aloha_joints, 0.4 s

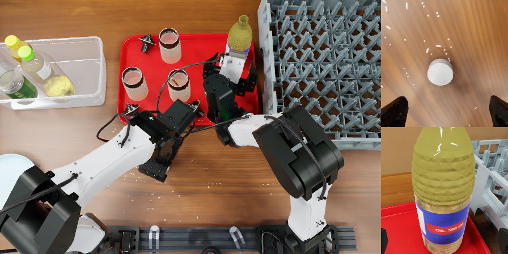R joints 32 117 50 48 47 12, 464 -103 105, 93 -27 -24, -27 -96 2, 94. L joints -38 91 55 -55 0 -105, 196 87 64, -1 0 -100, 91 -41 -1, 72. Camera 18 5 889, 31 1 -95, -1 -100 -2
[-0.655, 1.581, 0.962, -0.959, -0.005, -1.830, 0.77, 0.550, 2.034, 0.874, 0.831, 0.818, 0.212, 1.00]

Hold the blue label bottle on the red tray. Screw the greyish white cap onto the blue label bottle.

[-0.644, 1.597, 0.849, -0.850, -0.009, -1.818, 0.77, 0.499, 2.103, 0.993, 0.797, 0.752, 0.183, 1.00]
